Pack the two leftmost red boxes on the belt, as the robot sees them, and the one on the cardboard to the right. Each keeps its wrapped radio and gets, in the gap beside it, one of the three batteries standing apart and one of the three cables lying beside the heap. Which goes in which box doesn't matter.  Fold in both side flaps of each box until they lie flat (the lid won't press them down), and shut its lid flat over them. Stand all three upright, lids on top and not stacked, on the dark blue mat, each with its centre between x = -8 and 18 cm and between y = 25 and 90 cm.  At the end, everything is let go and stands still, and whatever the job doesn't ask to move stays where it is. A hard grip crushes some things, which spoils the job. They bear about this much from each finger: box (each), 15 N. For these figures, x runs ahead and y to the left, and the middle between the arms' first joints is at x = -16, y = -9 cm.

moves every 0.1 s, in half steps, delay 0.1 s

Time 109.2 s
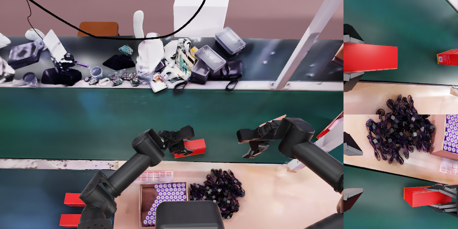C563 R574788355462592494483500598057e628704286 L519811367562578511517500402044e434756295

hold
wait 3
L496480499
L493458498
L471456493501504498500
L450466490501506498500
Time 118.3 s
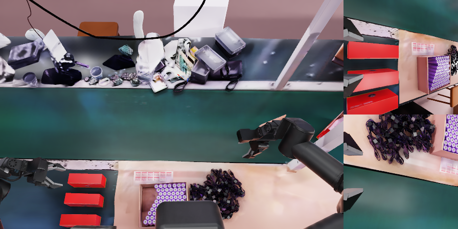C563 R575788355462592494483500598057e628704286 L385784325563578498497500400058e377704261

Le499490504
Le499490504
Le499490504
Le499490504
Le499490504
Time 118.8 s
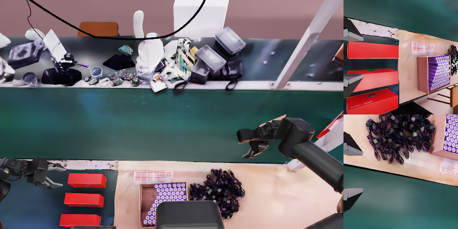C563 R575788355462592494483500598057e628704286 L385784325563578498497500400058e377704261

Le499490504
Le499490504
Le499490504
Le499490504
Le499490504
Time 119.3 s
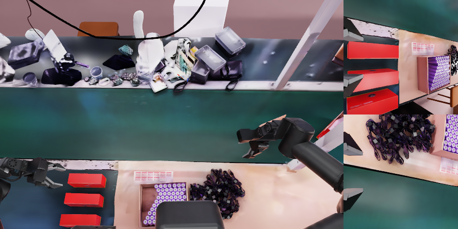C563 R575788355462592494483500598057e628704286 L385784325563578498497500400058e377704261

Le499490504
Le499490504
Le499490504
Le499490504
Le499490504
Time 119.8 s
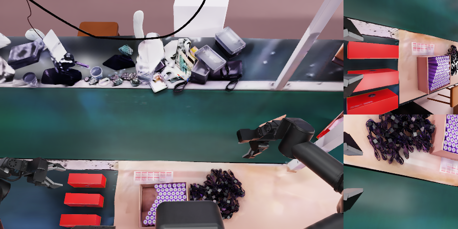C563 R575788355462592494483500598057e628704286 L385784325563578498497500400058e377704261

Le499490504
Le499490504
Le499490504
Le499490504
Le499490504
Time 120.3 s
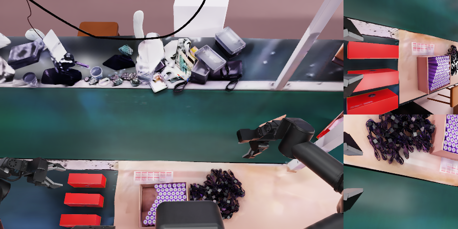C563 R575788355462592494483500598057e628704286 L385784325563578498497500400058e377704261

Le499490504
Le499490504
Le499490504
Le499490504
Le499490504
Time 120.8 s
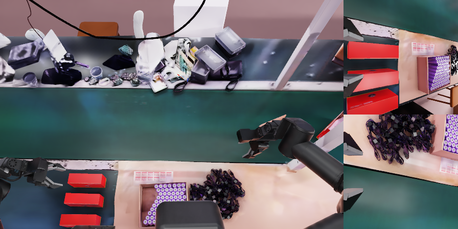C563 R575788355462592494483500598057e628704286 L385784325563578498497500400058e377704261

Le499490504
Le499490504
Le499490504
Le499490504
Le499490504
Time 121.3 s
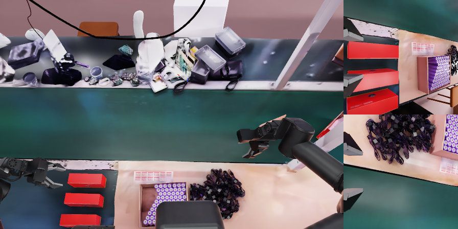C563 R575788355462592494483500598057e628704286 L385784325563578498497500400058e377704261

Le499490504
Le499490504
Le499490504
Le499490504
Le499490504
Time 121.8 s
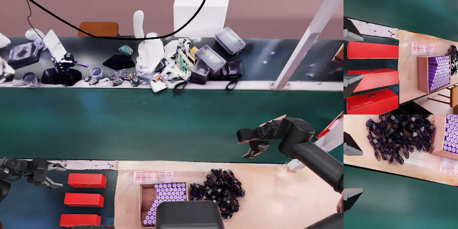C563 R575788355462592494483500598057e628704286 L385784325563578498497500400058e377704261

Le499490504
Le499490504
Le499490504
Le499490504
Le499490504
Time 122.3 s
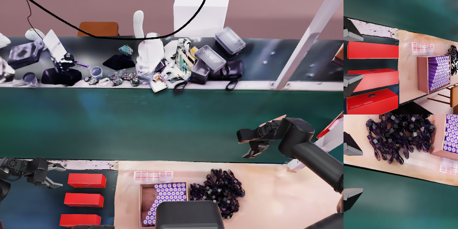C563 R575788355462592494483500598057e628704286 L385784325563578498497500400058e377704261

Le499490504
Le499490504
Le499490504
Le499490504
Le499490504
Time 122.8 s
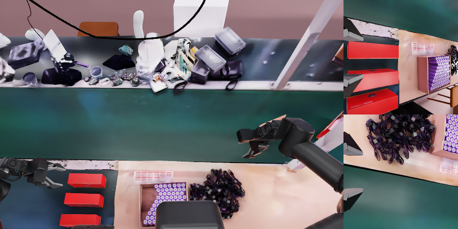C563 R575788355462592494483500598057e628704286 L385784325563578498497500400058e377704261

Le499490504
Le499490504
Le499490504
Le499490504
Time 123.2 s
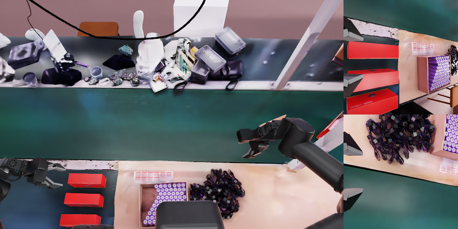C563 R575788355462592494483500598057e628704286 L385784325563578498497500400058e377704261

done
